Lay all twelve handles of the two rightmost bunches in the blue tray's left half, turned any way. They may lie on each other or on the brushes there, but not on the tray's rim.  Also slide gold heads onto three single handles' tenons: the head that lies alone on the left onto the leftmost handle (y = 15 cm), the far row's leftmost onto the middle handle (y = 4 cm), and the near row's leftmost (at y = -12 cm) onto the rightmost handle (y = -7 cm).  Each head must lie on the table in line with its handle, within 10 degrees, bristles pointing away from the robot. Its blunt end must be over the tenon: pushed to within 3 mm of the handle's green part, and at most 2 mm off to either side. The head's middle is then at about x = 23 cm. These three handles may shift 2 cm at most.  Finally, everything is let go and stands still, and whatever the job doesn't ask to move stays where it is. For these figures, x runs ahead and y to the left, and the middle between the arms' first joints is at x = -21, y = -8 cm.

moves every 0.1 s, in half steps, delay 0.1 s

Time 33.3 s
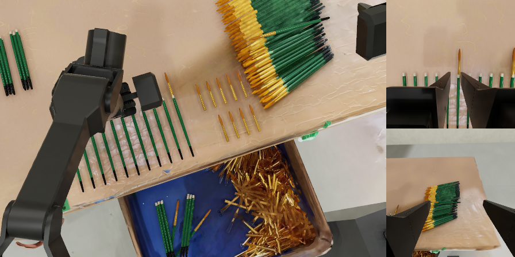C575 R570637330474565572595502532086 L461698306492596525595500530015

L426502405499506502500
L427506404499506502500
L425506403500506500500
L431504411
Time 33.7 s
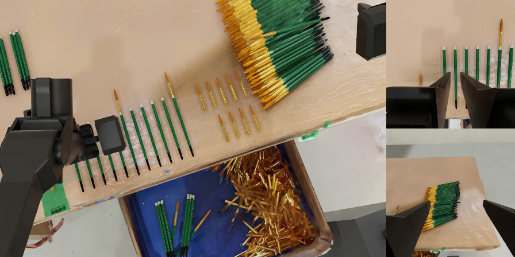C575 R570637330474565572595502532086 L446698287492597525596501527015

L439506418500504500500
L457502442
L475502464
L487500486
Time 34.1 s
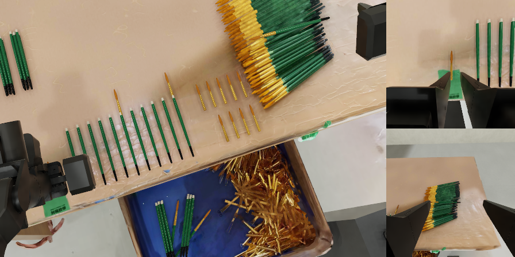C575 R570637330474565572595502532086 L435698273493596525597500525015

L497502494
hold
hold
hold
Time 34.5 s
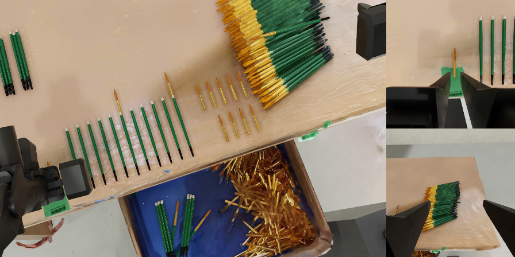C575 R570637330474565572595502532086 L435698271493596526597500525015

hold
L498514508
L496532514501502503500
L496532511
L497526505
L499518502
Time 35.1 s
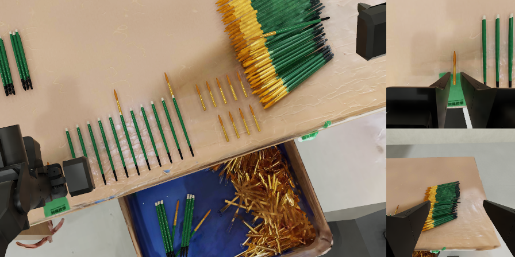C575 R570637330474565572595502532086 L434703273493596526597501524015

L501514498
L500506500500500500495
L499504497498500499495
L498500499500500500495
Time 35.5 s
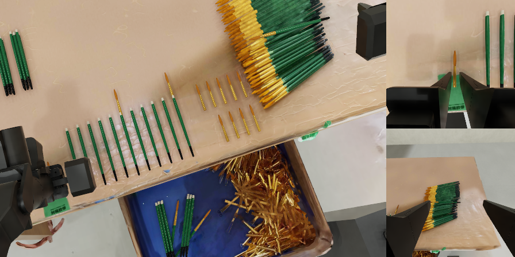C575 R570637330474565572595502532086 L434705273493596526597501524010

L500500500500500500495
L500500500500500500495
hold
hold
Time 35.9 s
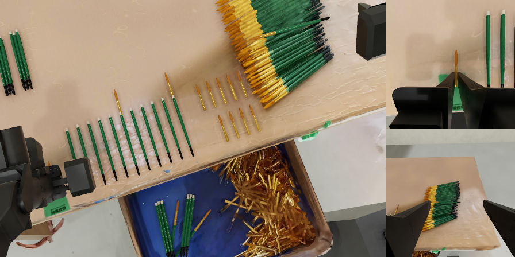C575 R570637330474565572595502532086 L434705273493596526597501524002

hold
L500488500500500500506
L500474500
L500462507
L501458514
L502474513
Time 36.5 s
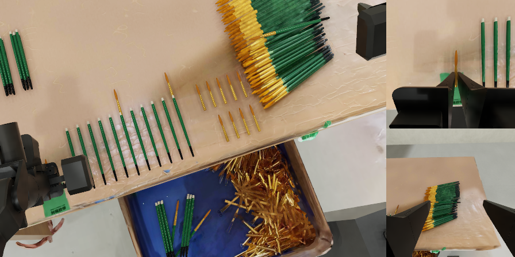C575 R570637330474565572595502532086 L434700274493596526597501524002

L502490504
hold
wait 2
L502500532500498500500
L507500564500496500500
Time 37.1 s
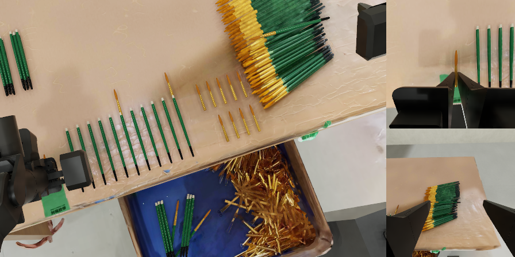C575 R570637330474565572595502532086 L434698276493596526597501524002

L510500606500492500500
L513500628500490500500
L511508615500492500500
L508518588501494498500
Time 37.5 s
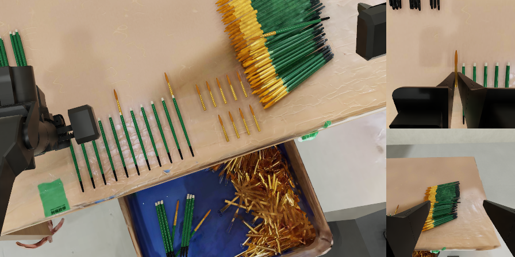C575 R570637330474565572595502532086 L437698297492596526596501529002

L502526548
L502528520
L501518505
L500508500
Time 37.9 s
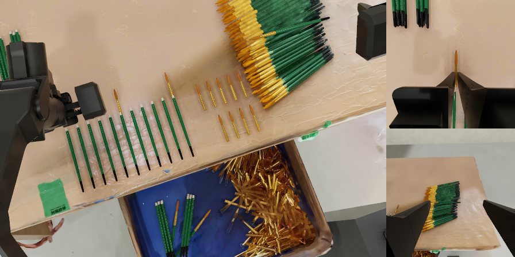C575 R570637330474565572595502532086 L437703306492596525595500531002

hold
hold
L500504496
L500508493
L502508492
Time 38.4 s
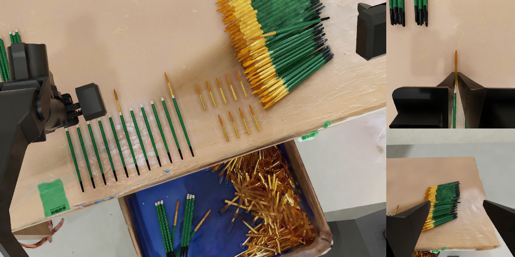C575 R570637330474565572595502532086 L437704305492596525595500531002

L502506492
L502504492
L503502490
L502500489
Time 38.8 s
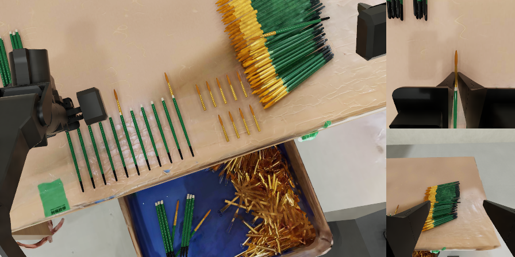C575 R570637330474565572595502532086 L438705304492596525595500531002

L503500490
L504500493
L501500494
L501500498497500501514
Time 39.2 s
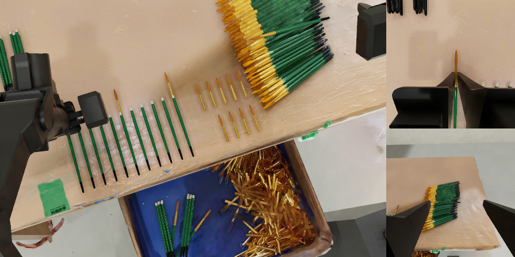C575 R570637330474565572595502532086 L438705302492596525595500531002

L500500500499500502513
L500500500500500500508
hold
hold
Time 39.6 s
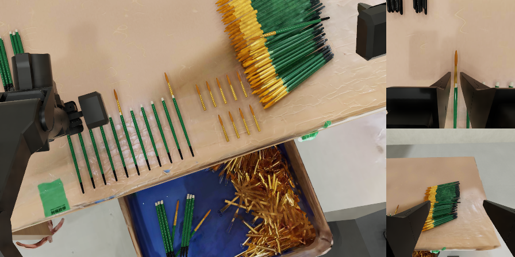C575 R570637330474565572595502532086 L438705302491596525595501531014

hold
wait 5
L500478500
L500456500
L490426489505500503535
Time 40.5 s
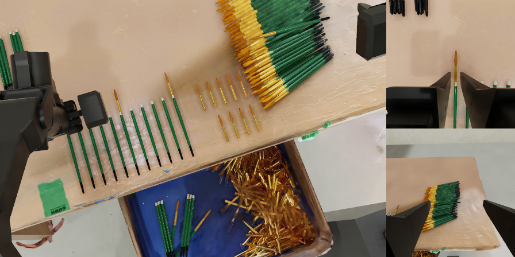C575 R570637330474565572595502532086 L438703302491597525595501531014

L482408475510498503535
L472406461516498505521
L466410455519498507500
L474436462515498506500
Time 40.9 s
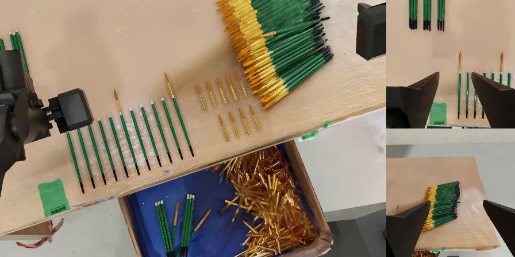C575 R570637330474565572595502532086 L434685297489594532595500532050

L483458474509500505500
L493482489
L498494496
hold
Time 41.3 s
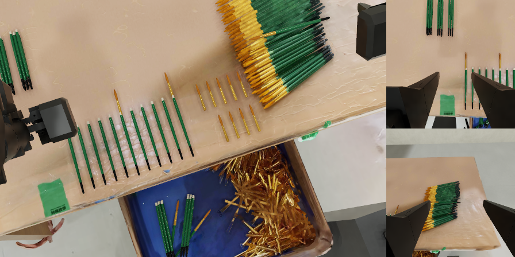C575 R570637330474565572595502532086 L431677293486592538595501532050

hold
hold
hold
hold
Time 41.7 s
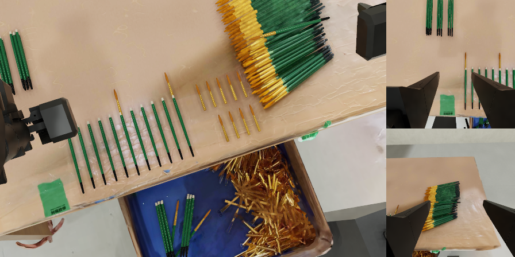C575 R570637330474565572595502532086 L431677293486592538595501532050

hold
hold
hold
hold
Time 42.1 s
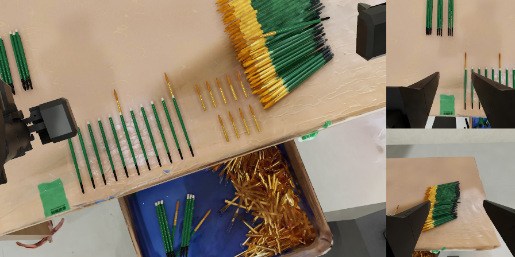C575 R570637330474565572595502532086 L431677293486592538595501532050

hold
hold
hold
hold
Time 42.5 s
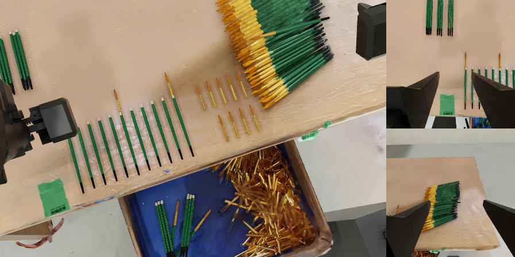C575 R570637330474565572595502532086 L431677292486592538595501532050

done
